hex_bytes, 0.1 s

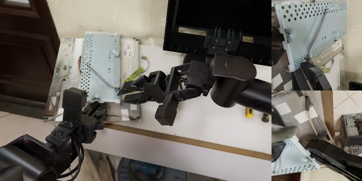R -37 669 447, -78 60 21, -56 -80 21, 29. L -110 674 405, 26 55 80, 95 0 -31, 10. Camera 707, 0 82 57, 100 0 0

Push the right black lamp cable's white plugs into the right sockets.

800800800800800800B98806801804800800800EDC
